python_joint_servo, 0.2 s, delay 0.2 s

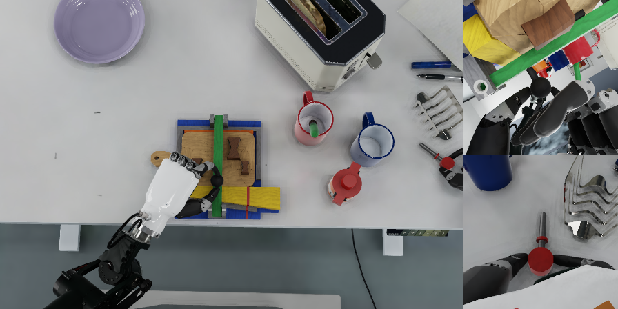R joints 23 -34 61 37 -83 12 0, 444 -476 13, 44 61 -66, 80 -59 -2, 25, tips -50 108 195, -57 155 213, -54 106 159, -75 108 152, -95 111 146. L joints -15 4 -31 -62 130 45 0, 379 -4 88, 16 -93 -33, 86 -3 52, 24, tips 34 114 188, 39 171 196, 42 129 142, 58 138 132, 77 145 123. Camera 166 -37 1260, 22 1 -97, 3 -100 0
right.servo_j([0.397, -0.594, 1.068, 0.649, -1.452, 0.211, 0.007])
right.gripper.move(0.025)
right.move_thumb(-0.050, 0.108, 0.195)
right.move_index(-0.057, 0.155, 0.213)
right.move_middle(-0.054, 0.106, 0.159)
right.move_ring(-0.075, 0.108, 0.152)
right.move_little(-0.095, 0.111, 0.146)
left.servo_j([-0.268, 0.064, -0.544, -1.089, 2.267, 0.785, 0.006])
left.gripper.move(0.024)
left.move_thumb(0.034, 0.114, 0.188)
left.move_index(0.039, 0.171, 0.196)
left.move_middle(0.042, 0.129, 0.142)
left.move_ring(0.058, 0.138, 0.132)
left.move_little(0.077, 0.145, 0.123)

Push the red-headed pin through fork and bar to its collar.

right.servo_j([0.336, -0.657, 1.097, 0.793, -1.413, 0.236, -0.052])
right.gripper.move(0.000)
left.servo_j([-0.267, 0.066, -0.541, -1.086, 2.268, 0.770, 0.014])
left.gripper.move(0.000)
left.move_thumb(0.034, 0.113, 0.188)
